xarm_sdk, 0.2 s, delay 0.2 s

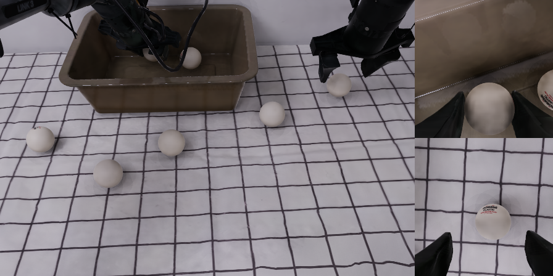R 483 -239 65, 31 4 -95, 12 -99 0, 62. L 591 81 38, 49 -18 -85, -34 -94 0, 39. Camera -16 -33 443, 69 2 -73, 0 -100 -3
right.set_servo_cartesian([483.1, -239.5, 64.7, 180.0, -17.9, 6.8])
right.set_gripper_position(526)
left.set_servo_cartesian([590.9, 80.6, 38.2, 179.7, -31.8, -19.7])
left.set_gripper_position(331)

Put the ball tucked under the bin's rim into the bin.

right.set_servo_cartesian([482.9, -243.8, 63.2, 179.6, -18.0, 6.6])
right.set_gripper_position(531)
left.set_servo_cartesian([591.8, 79.6, 34.1, 179.5, -32.0, -19.2])
left.set_gripper_position(292)
